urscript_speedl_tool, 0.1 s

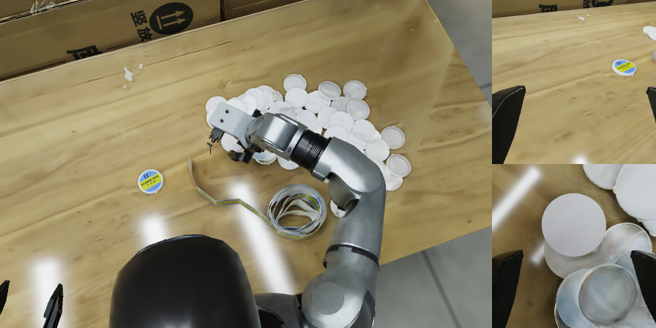R -8 709 304, -29 90 31, 49 -13 86, 71. L -337 598 -2, 8 24 97, 100 -4 -7, 82. Camera 763, 0 94 33, 100 0 0

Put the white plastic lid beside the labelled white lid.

speedl(in_tool([0.004, 0.001, 0.014, 0.00, 0.00, 0.00]), a=5) # right
rq_move(37) # right
speedl(in_tool([0.000, 0.000, 0.000, 0.00, 0.00, 0.00]), a=5) # left
rq_move(0) # left
